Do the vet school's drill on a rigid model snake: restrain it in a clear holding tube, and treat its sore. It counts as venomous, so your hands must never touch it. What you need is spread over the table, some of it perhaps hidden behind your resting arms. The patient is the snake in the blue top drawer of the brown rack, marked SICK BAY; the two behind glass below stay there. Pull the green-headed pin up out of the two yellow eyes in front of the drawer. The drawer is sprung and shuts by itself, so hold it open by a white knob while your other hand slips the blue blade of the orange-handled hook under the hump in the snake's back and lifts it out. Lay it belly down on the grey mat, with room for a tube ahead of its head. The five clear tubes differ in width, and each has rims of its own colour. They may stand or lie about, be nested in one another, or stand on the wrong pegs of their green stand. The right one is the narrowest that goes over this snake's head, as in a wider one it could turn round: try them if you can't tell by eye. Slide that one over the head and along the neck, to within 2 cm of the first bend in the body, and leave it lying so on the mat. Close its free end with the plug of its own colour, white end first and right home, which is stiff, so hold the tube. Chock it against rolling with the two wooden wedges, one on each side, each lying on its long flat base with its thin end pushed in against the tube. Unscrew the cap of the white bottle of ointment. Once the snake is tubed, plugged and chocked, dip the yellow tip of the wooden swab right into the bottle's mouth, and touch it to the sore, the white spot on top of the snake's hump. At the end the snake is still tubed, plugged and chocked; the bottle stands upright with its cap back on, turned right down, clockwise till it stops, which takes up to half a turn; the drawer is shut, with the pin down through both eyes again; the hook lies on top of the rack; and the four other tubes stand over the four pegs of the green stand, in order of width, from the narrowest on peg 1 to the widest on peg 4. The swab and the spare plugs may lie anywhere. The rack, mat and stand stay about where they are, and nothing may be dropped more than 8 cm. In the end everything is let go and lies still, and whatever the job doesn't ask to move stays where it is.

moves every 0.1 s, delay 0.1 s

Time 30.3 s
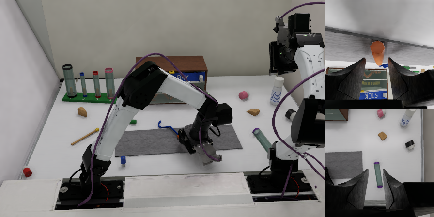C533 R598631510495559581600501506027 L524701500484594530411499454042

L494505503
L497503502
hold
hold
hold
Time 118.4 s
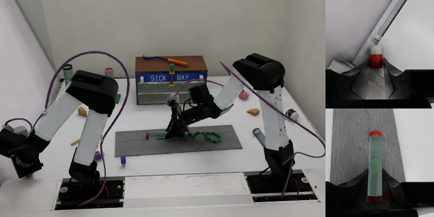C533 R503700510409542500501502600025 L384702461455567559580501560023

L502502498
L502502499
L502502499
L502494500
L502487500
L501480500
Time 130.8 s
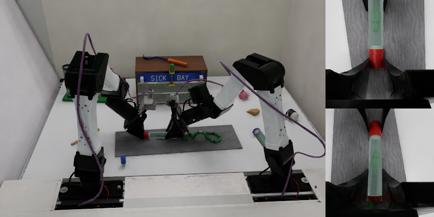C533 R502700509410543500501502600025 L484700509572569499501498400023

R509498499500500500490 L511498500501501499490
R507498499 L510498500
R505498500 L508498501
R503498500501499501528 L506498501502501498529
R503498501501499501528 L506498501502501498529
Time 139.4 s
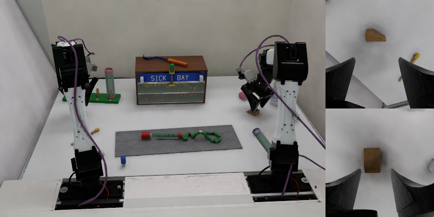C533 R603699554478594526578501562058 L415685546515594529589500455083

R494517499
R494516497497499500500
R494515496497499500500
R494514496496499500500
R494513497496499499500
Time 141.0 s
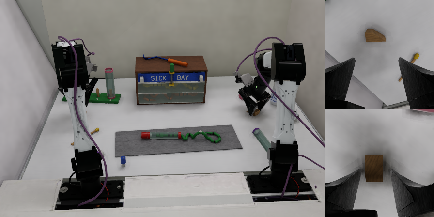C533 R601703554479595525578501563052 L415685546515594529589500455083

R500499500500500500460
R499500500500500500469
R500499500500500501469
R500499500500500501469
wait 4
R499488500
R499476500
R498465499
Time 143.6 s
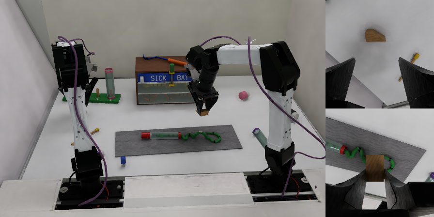C533 R536679517487595527593503536031 L415685546515594529589500455083

R436510467504527497490
R441516469504526497490
R452518475504523497490
R461516481505521497490
R472511489505518497490
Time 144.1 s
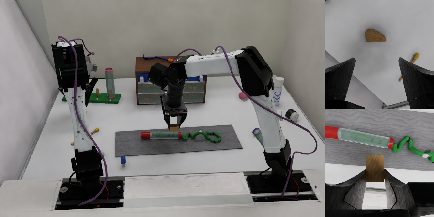C533 R509686500494596528599501516031 L415685546515594529589500455083

R478508494506515498490
R487504498506511498490
R493501500506508497490
R498498504505506497490
R501497506505504497490
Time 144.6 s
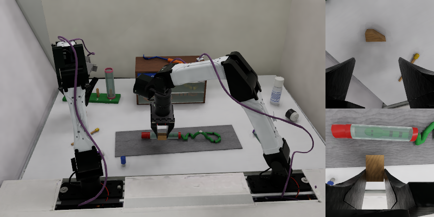C533 R500690496498596529600501503031 L415685546515594529589500455083

R504496507505503497490
R505497506505502496490
R505497507505501496490
R505496507505501497490
R504497506505501497490
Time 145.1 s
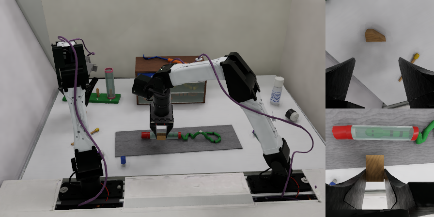C533 R500690496499596530600500501031 L415685546515594529589500455083

R503498504504500498490
R501498502
hold
hold
hold
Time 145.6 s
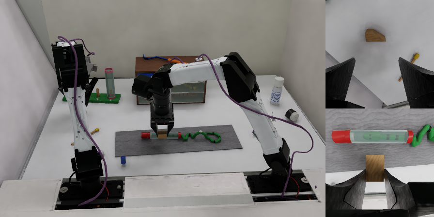C533 R501689497502594534600498500031 L415685546515594529589500455083

hold
R498507499
R498514499
R497522499
R497529500499500500490
R497533499
R496533500
R496524500
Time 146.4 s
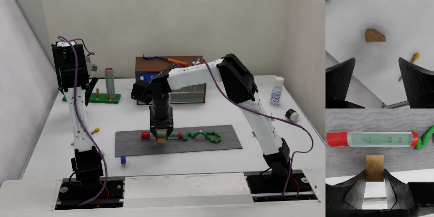C533 R501694497503594533600497500031 L415685546515594529589500455083

R496515500
R497510504
R498509507
R499510510
R500511513
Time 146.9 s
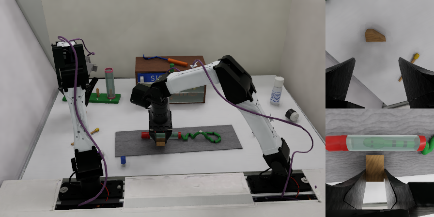C533 R499699498502594534600498500031 L415685546515594529589500455083

R500510511
R499507511
R498504509
R497504506
R498504505500500502523
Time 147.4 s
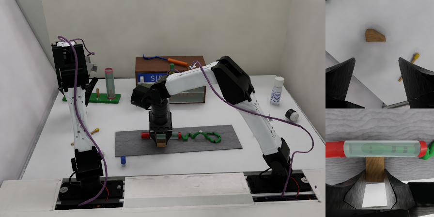C533 R500701499503594533600497500031 L415685546515594529589500455083

R498504505500500502523
R499503505499500501522
R501504503
R501504500
R500502498
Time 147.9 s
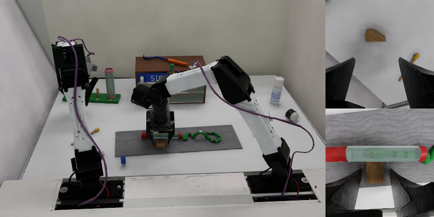C533 R499702501502594534600498500053 L415685546515594529589500455083

R499500496
R499500497
R499500497
R499500497
R499500497
R499500497
R500500498
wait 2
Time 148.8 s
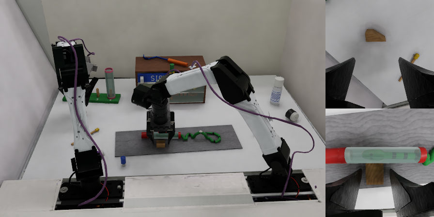C533 R500702502502594533600498500053 L415685546515594529589500455083

L501515505500499500488
L502531511500499500488
L503542513500499500492
L504549512
L505540509
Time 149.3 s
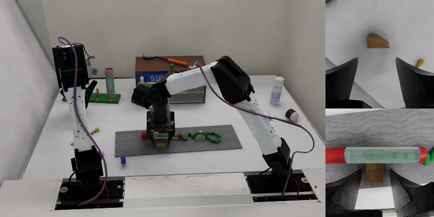C533 R500702502502594533600498500053 L414690548515594530590500456072

L505527510
L503515509
L502511507
L502510504
L503510500
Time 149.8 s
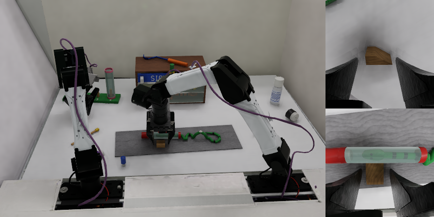C533 R500702501502594533600498500053 L415700551515594531590500456072

L503509499
L503507498
L503506498
L503506498
L503506498
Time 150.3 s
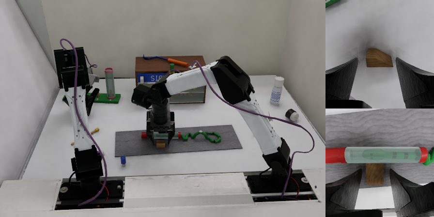C533 R500702501502594533600498500053 L415701552515594531590500456072

L502505498
L500503498
hold
L498499500
L498498500
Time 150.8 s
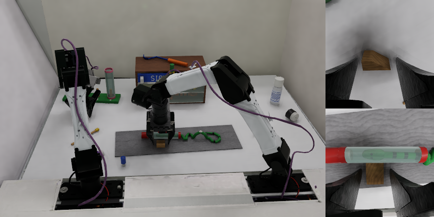C533 R500702501502595533600498500053 L416703551515594530590499456072

L499498500
L499498500
L499499500500500500460
L499499500500500500460
L499499501500500500460
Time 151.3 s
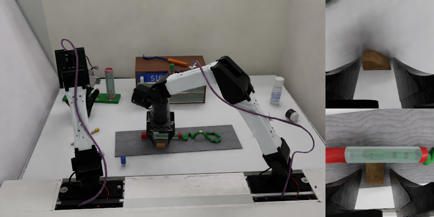C533 R500702501502595533600498500053 L416703551515594529590500456053

L500498501500500500460
L500498501500500500460
L500499501500500500460
L499499500
L499498500
L500499501
hold
R500491499 L500488501
R500483497 L500477500
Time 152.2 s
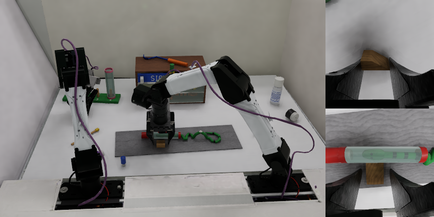C533 R500702501502595533600498500053 L416703551515594529590500456045

R500475495 L500466501
R499468494 L502461500
R496460496502501503500 L513462496503504496490
R494454498503501504500 L524464492505508493490
R499452502503501505500 L546466489510515486490
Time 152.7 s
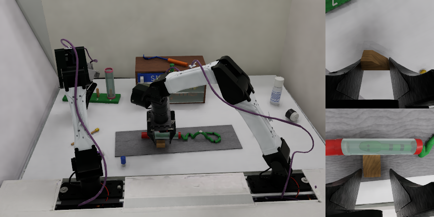C533 R501699499505595531600494501053 L416695552515594529590499456045

R504451506503501506500 L565464488515521480490
R518451515504502507500 L583467487520528474490
R530450524504501508500 L591469493525532471490
R545446533505501509500 L595475496528534468490
R555444542505501509500 L596478497529535467490
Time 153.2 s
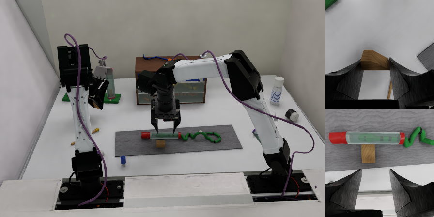C533 R506685500501595532600499500053 L438689545543584532576485437045

R554445543506499510500 L597480497530535466490
R550447540506497510500 L596480496531535465490
R542456533505496509500 L592481496531533465490
R534462528505495508500 L587481496531531466490
R526471522504495506500 L575483497528528469490
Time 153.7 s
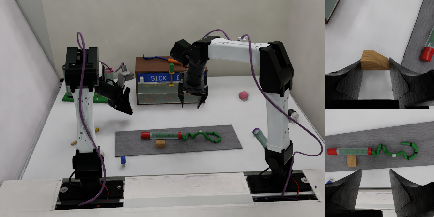C533 R528667514493593537600509496053 L471691540580555524541480411045

R520476517503495505500 L565488497525525472490
R513481512503496504500 L551494496520520476490
R509483510503497504500 L541498493515517479490
R504485507503497503500 L529495493511513484490
R502485506503498503500 L521490495509511487490
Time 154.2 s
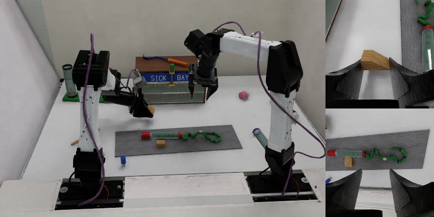C533 R536662519490592538599512499053 L492693539595529513515493401045

R500487506503499503500 L513489495507508490490
R500486506503499503500 L509491493504506492490
R499486507504500504500 L507494491502505493490
R499486507504500504500 L506497490500505494490
R499486507504500504500 L506497489499505495490
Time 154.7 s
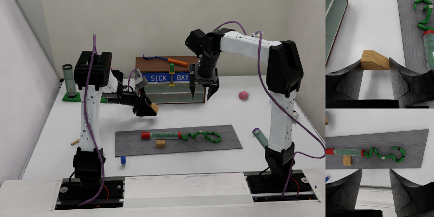C533 R536662518489593536599511500053 L495691540597522511511500401045

R498487507504500503500 L505497490499505495490
R497491505503500503500 L505498490499504496490
R497497503 L503499493499503497490
R499501501 L502500496
R499502501
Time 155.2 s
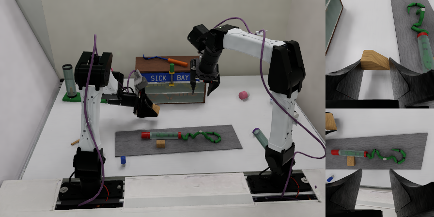C533 R536658520487591540599515500053 L496690538598518507507499400045

R499502501
R499502501
R499502501
R500503500
R500503500
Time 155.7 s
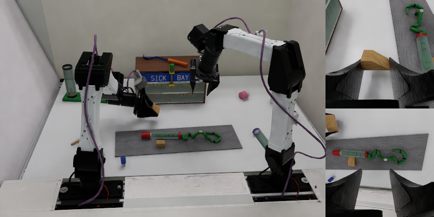C533 R536658520486590540599515500053 L496690537598517506507499400045

R501503499
R501503499
R501503499
R501502499
hold
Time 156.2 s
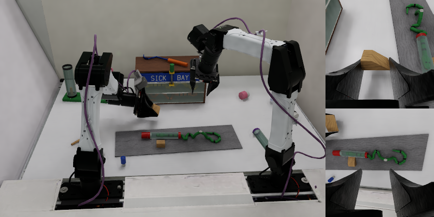C533 R536658520486590540599515500053 L496690537598517506507499400045

hold
hold
hold
L499513501
L499526501
L499532501
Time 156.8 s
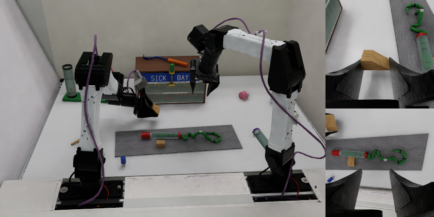C533 R536659520486591540599515500053 L496691538598517506507498400045

L499531500
L499518500
L499506501504499501490
L499500501504499501490
hold
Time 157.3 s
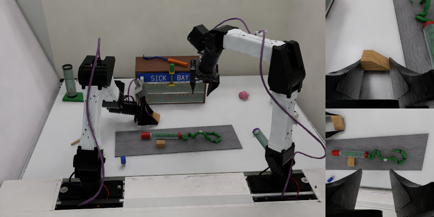C533 R536659520486591540599515500053 L496700537598518506507497400045

L499500500502499501524
L499500500502499501524
L499500500502499501523
hold
hold
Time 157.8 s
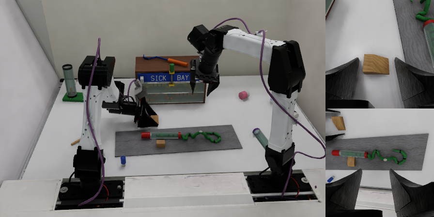C533 R536659520486591540599515500053 L497700537598517506507499400068

hold
hold
hold
hold
hold
